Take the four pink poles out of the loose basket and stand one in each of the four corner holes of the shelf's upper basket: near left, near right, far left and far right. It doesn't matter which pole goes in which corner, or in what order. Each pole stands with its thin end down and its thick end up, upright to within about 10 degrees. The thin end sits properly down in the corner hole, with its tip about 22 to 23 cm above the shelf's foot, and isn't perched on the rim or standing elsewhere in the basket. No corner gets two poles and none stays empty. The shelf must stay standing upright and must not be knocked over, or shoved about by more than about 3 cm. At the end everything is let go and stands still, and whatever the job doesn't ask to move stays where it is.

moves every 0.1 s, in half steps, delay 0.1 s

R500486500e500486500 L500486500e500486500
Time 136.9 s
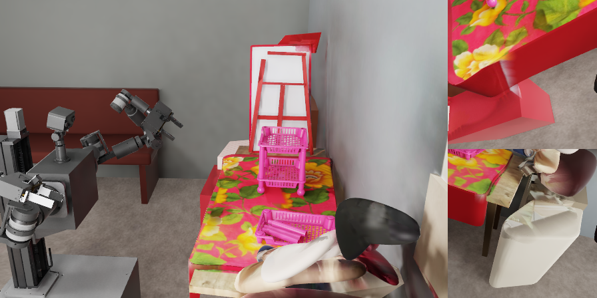C520 R370664573592537492502473404086e253681597 L444678791578563497463542417086e404686823 E500515

R502476500e500470500 L500470500e500470500
R502472500e498462500 L500464500e502464500
R502470498e496460500 L502464500e504462502
R500466498e496456500 L502460500e504458502
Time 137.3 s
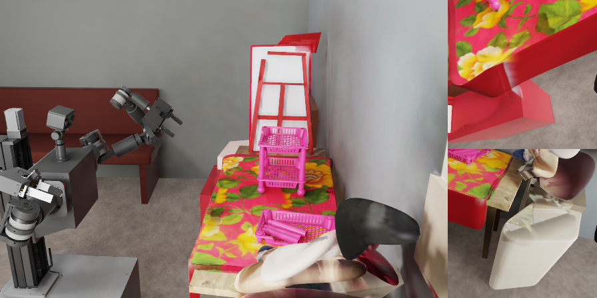C520 R370658573593537492502474404086e253677597 L444674792578563497463542417086e404682823 E500515

R502472500e494458500 L500464500e506460502
R502468500e494454500 L500462500e506458502
R500466500e494456500 L500462500e504458502
R500466500e496458500 L502462500e502460502
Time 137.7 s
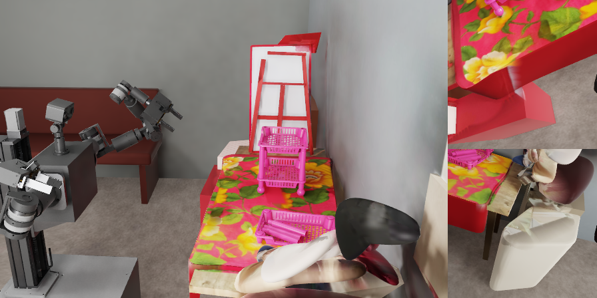C520 R370651574593537492503474404086e253670597 L444666791578563497463542417086e404675823 E500515

R502470498e494458498 L502464500e504460502
R502466498e494454498 L500462500e504458502
R502472500e492456501 L500464500e506460504
R502468500e492454501 L502462500e506458502
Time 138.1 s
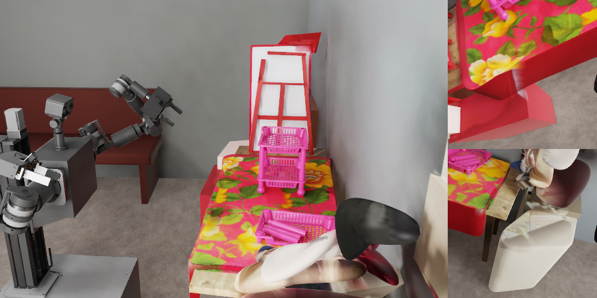C520 R370644574593537492503474404086e254664597 L444659791578563497463542417086e403668823 E500515

R500466500e494456500 L500462500e506458502
R500466498e496456498 L500462500e504458502
R502470498e494456498 L500464500e506460502
R502466500e494454498 L502462500e506458502
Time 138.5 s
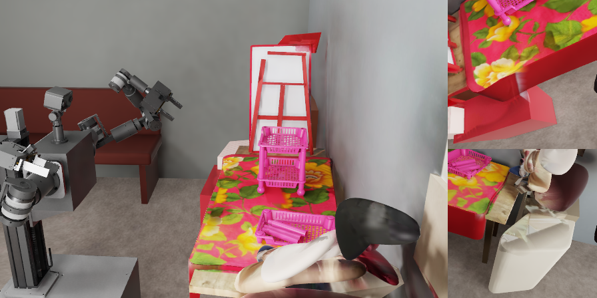C520 R370637574593537492503474404086e253657597 L444652791578563497463542417086e403661823 E500515

R502466500e494456500 L502462500e504458502
R502470500e494456500 L500464500e506460504
R500468498e492454501 L500460500e506456502
R500468498e494456500 L500462500e506458502
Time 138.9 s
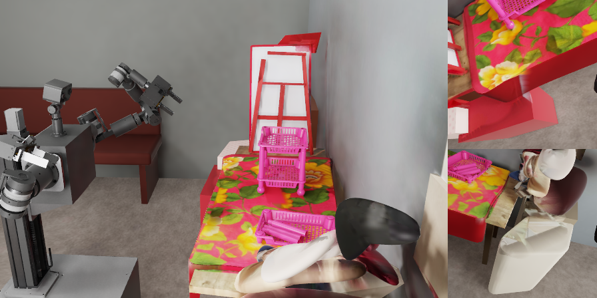C520 R370630574593537493503473404086e253649597 L444645791578563497463542417086e403654823 E500515

R502466498e496456498 L502462500e504460502
R502470500e494458498 L502464500e504460502
R502466500e494454498 L500462500e506458502
R502466500e496456500 L500462500e504458502
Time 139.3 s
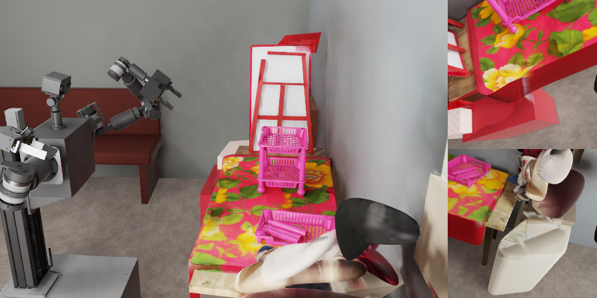C520 R370623573593537492503473404086e253643597 L444639791578563497463542417086e403647823 E500515

R502470500e494458500 L500462500e506460504
R500470498e494458500 L502464500e506460502
R502488498e492472499 L502480500e508476503
R502496500e492482499 L500492500e508486503
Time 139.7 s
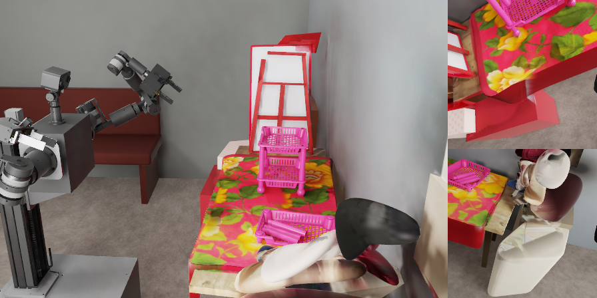C520 R370617574593537492503473404086e254637597 L444632791578563497463542417086e403641823 E500515

Re492490499 Le506494504
Re492490499 Le506494504
Re492490501 Le506494502
Re492490501
Re492490499
Re492492499
Re492492499
Re492492499
E265590
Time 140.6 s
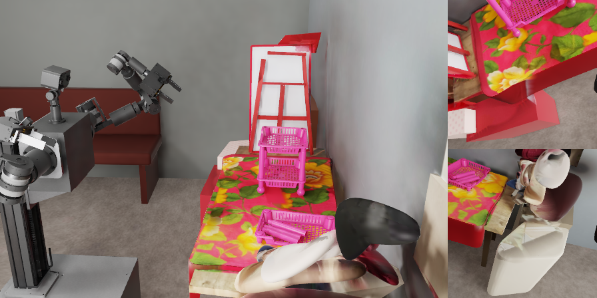C520 R370617574592537492503473404086e254636597 L444632791578563497463542417086e403640823 E495517

E265590
E308547
E378509
E450501
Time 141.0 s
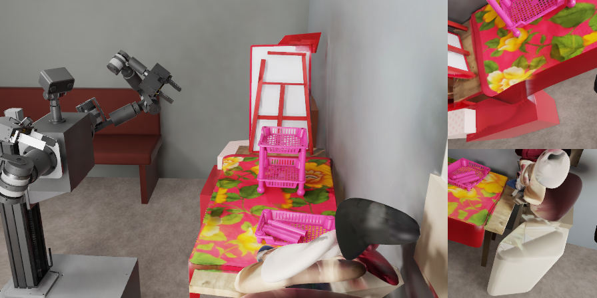C520 R370617574592537492503473404086e254636597 L444632791578563497463542417086e403640823 E462533

E490501
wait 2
B505501506
B510501512
B514502516
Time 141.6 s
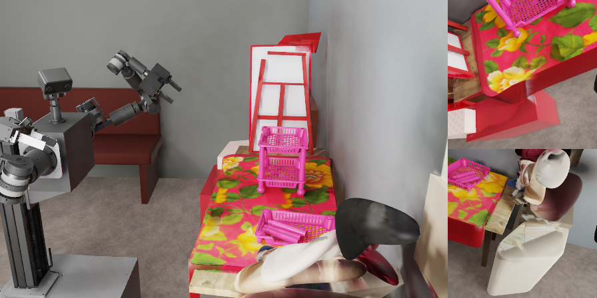C520 R371617574592537492503473404086e255636596 L444632792578563497463542417086e403640823 E453533

B518503519
B519503520
B519504520
B519504520
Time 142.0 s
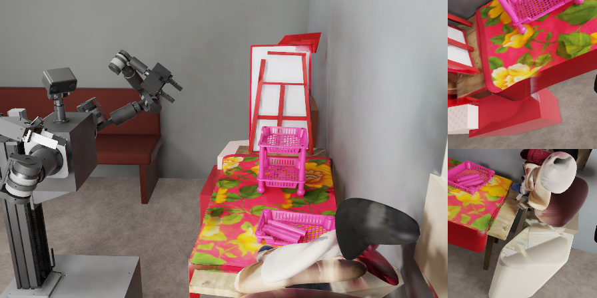C520 R379617576593537496506473404086e262636595 L445632796578563500466542416086e403640826 E453533

B519504521
B519504521
B519504521
B519504521
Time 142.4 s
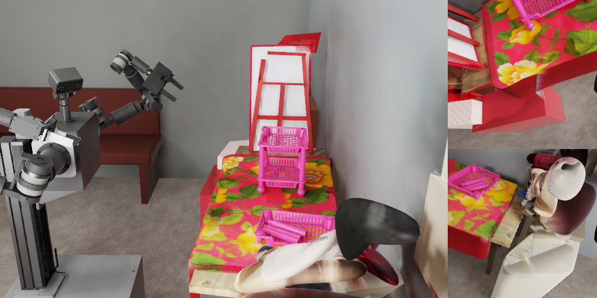C520 R389617579593537499510473404086e271636593 L446632802578563503470542414086e403640830 E453533

B519504521
B519503520
B519503520
B519503520
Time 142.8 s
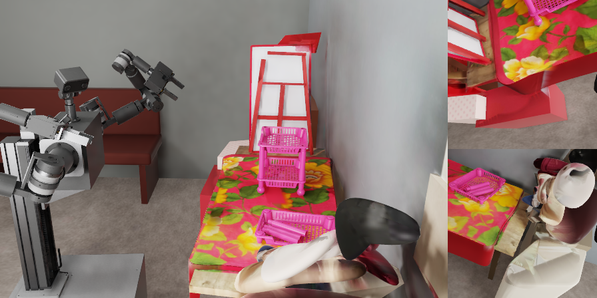C520 R399617582593537503514473405086e280636592 L447632807578563506473542413086e403640834 E453533

B519504521
B519504521
B519504521
B519504521
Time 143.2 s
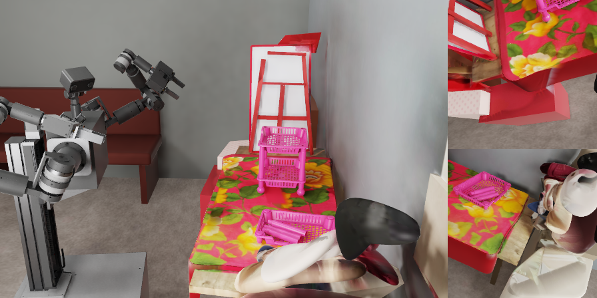C520 R408617586593537507518473405086e290636591 L447632813577563509477542412086e402640837 E453533

B519504521
B519504520
B519503520
B519503520
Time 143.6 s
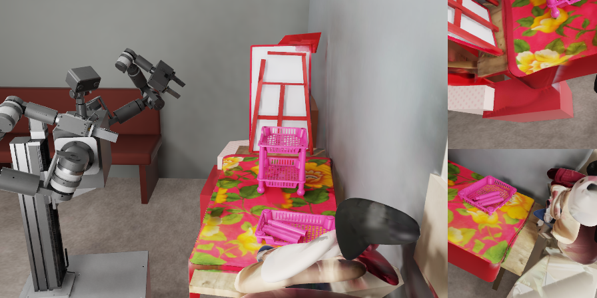C520 R418617590592537510521473406086e299636591 L448632818577563512480542411086e402640841 E453533

B519503521
B519504521
B519504521
B519504521
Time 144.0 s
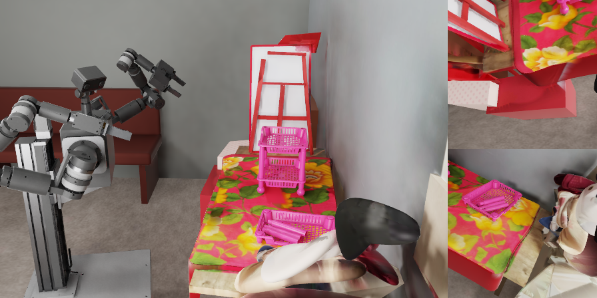C520 R427617595592537514525473407086e308636590 L448632824576563515484542411086e401640845 E453533

B519504521
B519503521
B519503520
B519503520
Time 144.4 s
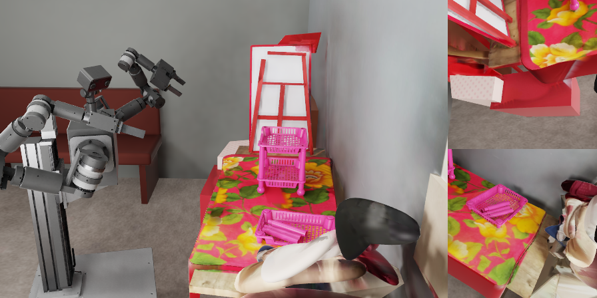C520 R436617600591537518529473408086e318636591 L448632829576563518487542410086e400640849 E453533

B519504521
B520504521
B520504521
B520504521
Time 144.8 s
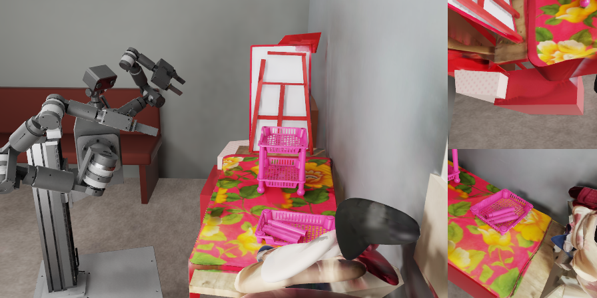C520 R445617605590537521532473409086e327636591 L447632835575563521491542410086e399640852 E453533

B519503520
B519503520
B519503520
B519504521
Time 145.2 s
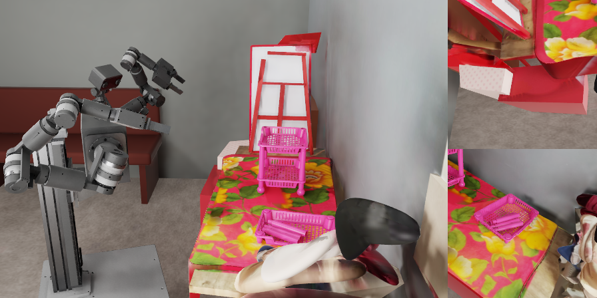C520 R453617611589537525536473411086e336636592 L447632840574563524494542409086e398640856 E453533

B519504521
B519504521
B519503521
B519503521
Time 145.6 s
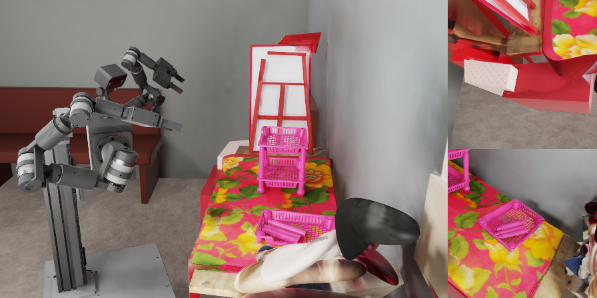C520 R462617617588537528539473412086e345636594 L446632846573563527498542409086e397640860 E453533

B520503521
B520503520
B520504520
B520504520
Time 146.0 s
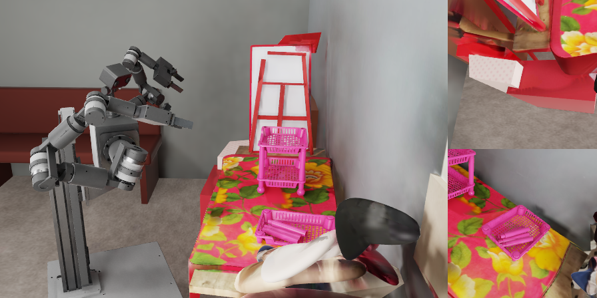C520 R470617623587537532543473414086e355636595 L445632851572563530502542409086e396640863 E453533

B519504521
B519503521
B519503521
B519503521
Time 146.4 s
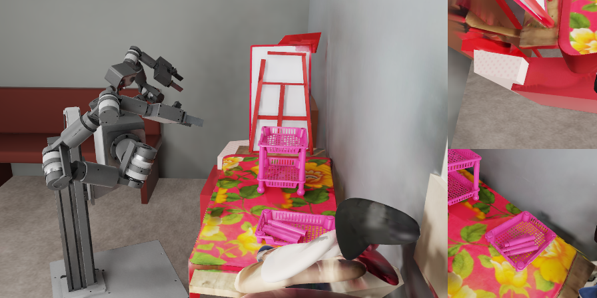C520 R478617630586537535546473415086e364636597 L444632857571563533505542409086e394640867 E453533

B519503521
B519503521
B519503520
B520504520
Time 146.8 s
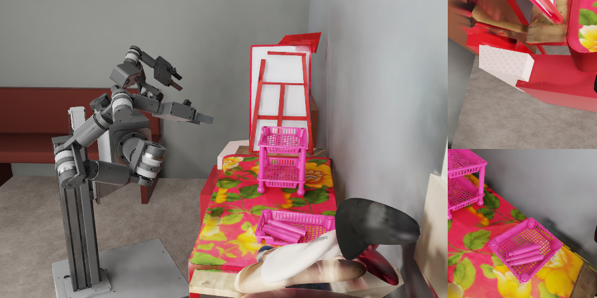C520 R486617637584537539550473417086e373636600 L443632862569563536509542410086e392640870 E453533

B520504520
B520504520
B520503521
B519503521
